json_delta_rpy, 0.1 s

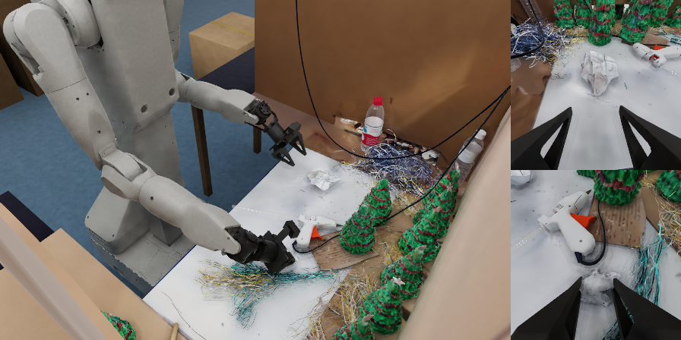R 698 -97 19, 31 63 -72, 90 -45 0, 43. L 524 253 52, 84 -7 -54, -9 -100 0, 74. Base. Camera 959 -627 930, -41 59 -70, 82 58 0

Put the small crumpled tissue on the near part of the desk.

{"right": {"position": {"x": -2.0, "y": -0.3, "z": 6.8}, "rotation": {"roll": 0.2, "pitch": 0.2, "yaw": 0.1}, "grip": 0.41}, "left": {"position": {"x": 1.5, "y": 17.0, "z": 5.9}, "rotation": {"roll": 0.1, "pitch": -2.8, "yaw": 1.7}, "grip": 0.84}}
